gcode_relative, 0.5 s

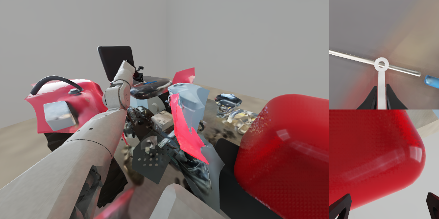R 392 -215 597, 81 0 -59, 27 89 37, 89. L 767 784 501, 62 3 -78, 8 -100 2, 12. Base. Head 33 35. Camera 111 79 799, 69 45 -57, 54 -84 -1

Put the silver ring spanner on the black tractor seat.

T1 G91 G1 X0.0 Y0.0 Z0.0 A0.0 B0.0 C0.0 S89.9
T2 G91 G1 X0.5 Y-0.2 Z1.3 A0.0 B-0.1 C0.1 S34.7
